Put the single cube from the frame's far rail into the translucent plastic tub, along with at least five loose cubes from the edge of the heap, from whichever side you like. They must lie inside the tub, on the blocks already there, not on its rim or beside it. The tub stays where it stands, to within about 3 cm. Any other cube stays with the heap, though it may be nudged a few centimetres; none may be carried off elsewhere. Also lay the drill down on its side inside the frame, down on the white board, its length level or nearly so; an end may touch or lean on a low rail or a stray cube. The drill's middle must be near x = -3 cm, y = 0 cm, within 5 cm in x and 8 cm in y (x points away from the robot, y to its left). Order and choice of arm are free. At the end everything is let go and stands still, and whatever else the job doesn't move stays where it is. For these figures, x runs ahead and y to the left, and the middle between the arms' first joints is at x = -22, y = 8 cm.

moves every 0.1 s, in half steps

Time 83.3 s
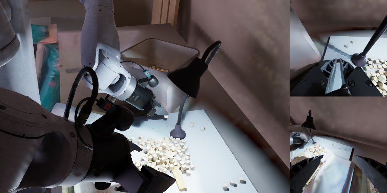C531 R505595356567557548558501418082e385566336 L517655481571568520526501403008e462566533

L445410492497512520493
L452404497496518528493
L474390510494520525493
L481390519494520525493e416408558
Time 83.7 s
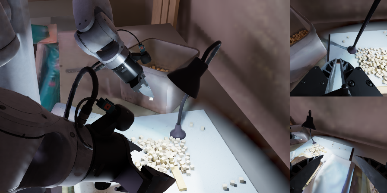C531 R505595356567557548558501418082e385566336 L506638481556582510512503401008e452551543

L494392542494518525493e401420554
L504396555494518523493
L515406577494516523493
L523416588496516524493
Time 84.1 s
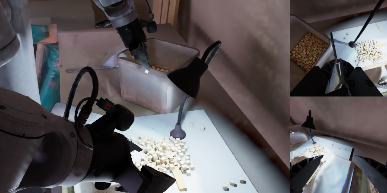C531 R505595356567557548558501418082e385566336 L504621492536593499495501400008e435540551

L523448560498506512493
L517476523
hold
hold
